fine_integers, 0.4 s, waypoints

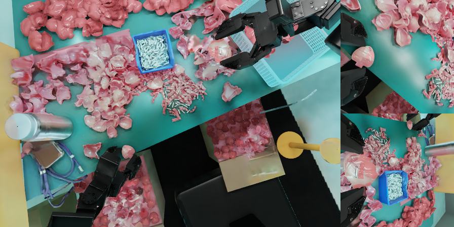R 609 -65 136, 19 77 -62, 97 -24 0, 65. L 444 319 13, 34 -39 -86, -74 -68 1, 43. Camera 452 155 752, 8 -3 -100, -40 -91 0
60919,-6526,13618,-19027,-14985,-9290,6495,44396,31928,1272,25914,-11335,7149,4295

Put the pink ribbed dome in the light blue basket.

65409,-22714,12924,-19987,-13970,-9882,5376,44629,31902,6871,25881,-11326,7268,2946
